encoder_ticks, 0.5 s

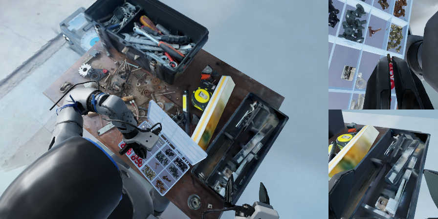R joints 5 -20 -56 -35 15 53 71, 228 -277 142, 89 36 -27, 36 -93 -4, 82. L joints -50 55 -40 -41 -91 79 -9, 110 14 62, -29 -60 -74, -91 -5 40, 5. Camera 116 -68 680, 26 19 -95, 60 -80 0
2100,1816,1406,1654,2216,2649,2859,82,1477,2670,1593,1578,1016,2944,1949,5

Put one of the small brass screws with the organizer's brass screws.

2100,1816,1406,1654,2216,2649,2859,82,1387,2542,1440,1665,1042,2929,1936,0
